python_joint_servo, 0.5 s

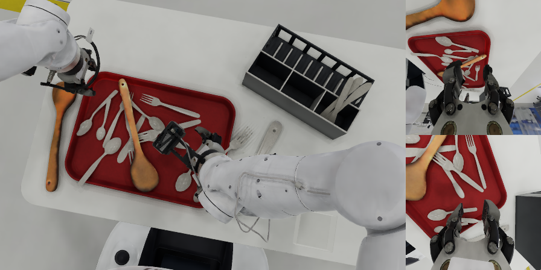R joints 8 -91 -58 -99 19 36 -2, 361 34 82, 44 38 -81, 85 -46 25, 44. L joints -7 -46 36 -78 -137 46 24, 442 312 135, -1 -5 -100, 100 -8 0, 45. Camera 227 -11 998, 16 4 -99, 22 -98 0
right.servo_j([0.138, -1.582, -1.012, -1.721, 0.327, 0.631, -0.043])
right.gripper.move(0.044)
left.servo_j([-0.126, -0.797, 0.636, -1.353, -2.388, 0.807, 0.427])
left.gripper.move(0.045)

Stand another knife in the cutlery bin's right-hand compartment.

right.servo_j([0.201, -1.752, -1.022, -1.514, 0.306, 0.258, 0.231])
right.gripper.move(0.045)
left.servo_j([-0.172, -0.823, 0.720, -1.350, -2.410, 0.781, 0.384])
